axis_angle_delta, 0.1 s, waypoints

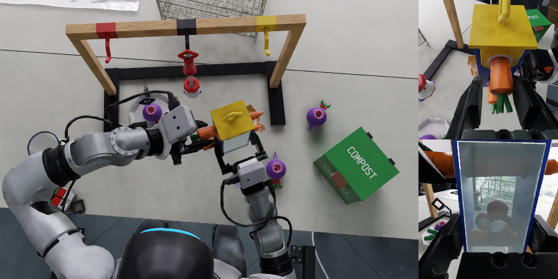R 302 -67 151, 89 44 13, 44 -90 2, 60. L 282 -16 192, 35 -79 -50, -90 -44 7, 29. Camera 86 -43 927, 24 2 -97, 10 -100 0

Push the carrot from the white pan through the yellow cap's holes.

right position: 0.0 -0.1 -0.3; rotation: -0.15 0.96 -0.25 1.1; gripper: 1.9
left position: -0.2 -0.3 0.4; rotation: -0.77 -0.64 -0.05 0.8; gripper: 4.0
